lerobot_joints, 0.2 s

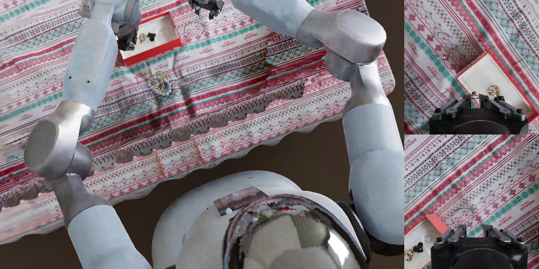R joints 6 70 -42 55 151 -16 80, 613 -137 127, 5 0 -100, -64 -76 -3, 29. L joints -4 -77 38 -49 -149 5 -80, 610 85 105, 4 -3 -100, 78 -62 5, 16. Camera 125 58 1307, 14 -5 -99, -36 -93 0
{"right_j1.pos": 6.1, "right_j2.pos": 70.1, "right_j3.pos": -42.2, "right_j4.pos": 55.1, "right_j5.pos": 151.0, "right_j6.pos": -16.4, "right_j7.pos": 80.5, "right_grip.pos": 28, "left_j1.pos": -3.7, "left_j2.pos": -77.1, "left_j3.pos": 38.3, "left_j4.pos": -49.0, "left_j5.pos": -149.3, "left_j6.pos": 4.9, "left_j7.pos": -79.9, "left_grip.pos": 15}

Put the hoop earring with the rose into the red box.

{"right_j1.pos": 6.1, "right_j2.pos": 70.1, "right_j3.pos": -42.2, "right_j4.pos": 55.1, "right_j5.pos": 151.0, "right_j6.pos": -16.4, "right_j7.pos": 80.5, "right_grip.pos": 29, "left_j1.pos": -7.0, "left_j2.pos": -84.3, "left_j3.pos": 40.9, "left_j4.pos": -33.0, "left_j5.pos": -147.2, "left_j6.pos": 18.4, "left_j7.pos": -74.6, "left_grip.pos": 11}
